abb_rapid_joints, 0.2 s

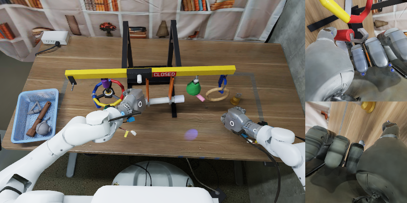R joints -93 -57 26 -121 -112 38 -12, 450 -368 97, 70 -41 -58, -51 -86 0, 55, tips -62 -128 238, -59 -193 236, -27 -142 137, -6 -144 132, 16 -145 128. L joints 47 51 25 -143 82 -30 -52, 462 106 190, 57 44 -69, 66 -74 8, 20, tips -46 154 225, -46 184 226, -21 153 128, -1 156 123, 20 157 118. Camera 0 -1 1015, 50 1 -87, 2 -100 0
T_ROB_R: MoveAbsJ [-93.4,-56.8,26.1,-121.4,-112.3,37.6,-12.4], vmax, fine, tool0;
T_ROB_R: g_MoveTo 55.0;
T_ROB_R: Set_thumb [-61.8,-127.7,237.8];
T_ROB_R: Set_index [-59.2,-192.6,236.5];
T_ROB_R: Set_middle [-26.7,-142.1,136.7];
T_ROB_R: Set_ring [-5.8,-143.6,132.1];
T_ROB_R: Set_little [16.0,-145.0,128.4];
T_ROB_L: MoveAbsJ [47.2,50.9,25.1,-143.1,81.5,-30.2,-51.6], vmax, fine, tool0;
T_ROB_L: g_MoveTo 20.1;
T_ROB_L: Set_thumb [-46.4,154.4,224.6];
T_ROB_L: Set_index [-46.0,184.0,225.9];
T_ROB_L: Set_middle [-21.3,152.9,127.6];
T_ROB_L: Set_ring [-0.7,156.2,123.3];
T_ROB_L: Set_little [20.2,157.2,118.3];

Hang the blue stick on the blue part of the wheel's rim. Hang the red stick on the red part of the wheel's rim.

T_ROB_R: MoveAbsJ [-85.9,-59.4,18.1,-114.4,-114.9,34.2,-14.9], vmax, fine, tool0;
T_ROB_R: g_MoveTo 57.9;
T_ROB_R: Set_thumb [-61.6,-128.3,237.8];
T_ROB_R: Set_index [-58.9,-191.8,236.5];
T_ROB_L: g_MoveTo 0.8;
T_ROB_L: Set_thumb [-46.5,154.2,224.7];
T_ROB_L: Set_middle [-21.3,153.0,127.5];
T_ROB_L: Set_little [20.1,157.3,118.2];
